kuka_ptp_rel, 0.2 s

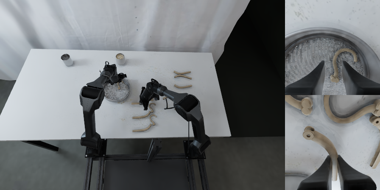R joints 43 121 -83 23 48 111, 292 35 36, -4 31 -95, -99 -11 1, 11. L joints -13 118 -84 0 46 -30, 445 221 46, 22 -1 -97, 32 -94 8, 27. Camera -165 25 1021, 47 0 -89, 3 -100 1

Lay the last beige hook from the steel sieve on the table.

R: PTP_REL {A1 -0.08, A2 0.27, A3 0.10, A4 0.12, A5 -0.25, A6 -0.26}
R: GRIP(0.0)
L: GRIP(27.1)
